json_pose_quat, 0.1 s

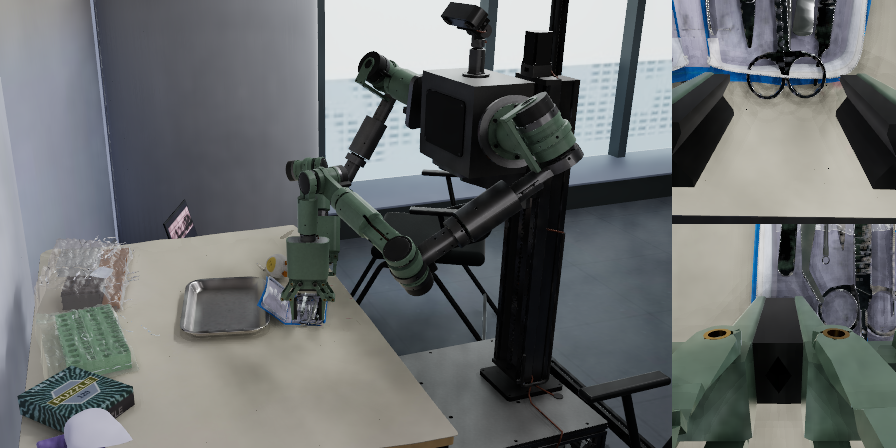R 361 -15 21, 17 49 -86, 94 -34 0, 0. L 443 120 30, 1 0 -100, -93 36 -1, 52. Camera 943 1675 858, -32 -88 -34, -94 35 0
{"right": {"position": [0.361, -0.015, 0.021], "rotation": [0.155, -0.790, -0.552, -0.218], "gripper": 0.000}, "left": {"position": [0.443, 0.120, 0.030], "rotation": [0.003, -0.565, 0.825, -0.004], "gripper": 0.052}}

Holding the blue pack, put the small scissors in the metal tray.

{"left": {"position": [0.442, 0.119, 0.027], "rotation": [0.006, -0.565, 0.825, -0.006], "gripper": 0.054}}
